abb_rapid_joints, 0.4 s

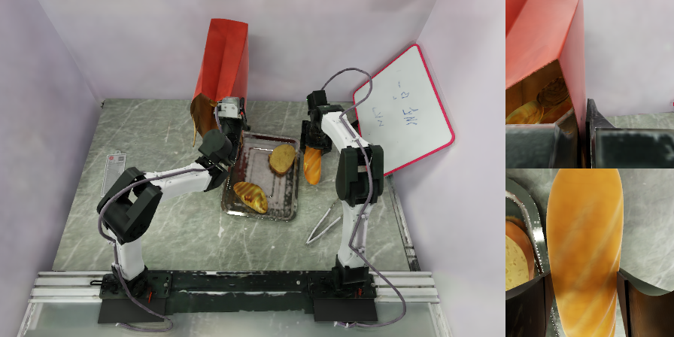R joints 7 126 104 -52 8 14, 458 -261 57, 30 -11 -95, -15 -99 6, 53. L joints -44 108 68 61 -30 4, 460 2 308, 94 -16 31, -21 -97 14, 3. Camera -166 -12 971, 51 -3 -86, -1 -100 3
T_ROB_R: MoveAbsJ [7.4,125.7,103.6,-51.7,8.3,14.0], vmax, fine, tool0;
T_ROB_R: g_MoveTo 52.8;
T_ROB_L: MoveAbsJ [-43.7,108.1,68.1,61.2,-30.2,4.0], vmax, fine, tool0;
T_ROB_L: g_MoveTo 2.9;

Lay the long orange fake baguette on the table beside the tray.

T_ROB_R: MoveAbsJ [6.7,127.5,101.2,-47.9,11.4,13.8], vmax, fine, tool0;
T_ROB_R: g_MoveTo 46.8;
T_ROB_L: g_MoveTo 0.0;
